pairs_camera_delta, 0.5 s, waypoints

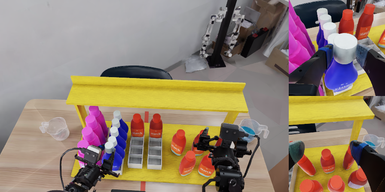R 245 114 722, 16 -52 84, 99 12 -12, 67. L -126 187 791, 40 -54 75, 91 31 -26, 32. Camera 940, 0 -65 -76

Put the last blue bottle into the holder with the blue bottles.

R: position x=+0 y=+0 z=+0 grip=+1 | L: position x=+2 y=-5 z=-2 rotation rx=+1.1 ry=+0.5 rz=-1.0 grip=-32
